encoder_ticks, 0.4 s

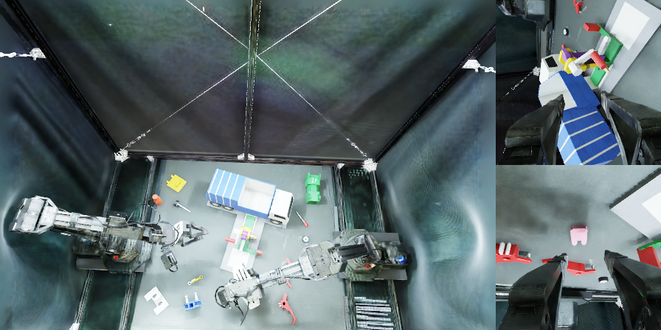R joints 18 42 -22 -5 99 -8, -114 -64 52, 24 -43 -87, 89 46 2, 37. L joints -1 -37 63 43 5 36, 21 144 199, 5 -87 -50, -20 48 -86, 40. Camera -218 11 1257, 44 -2 -90, 3 -100 3
2248,2524,1793,1990,3170,1962,37,2035,1624,2766,2535,2108,2455,40

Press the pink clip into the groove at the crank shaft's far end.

2250,2522,1797,1999,3171,1955,38,1903,1622,2715,2531,2343,2202,41
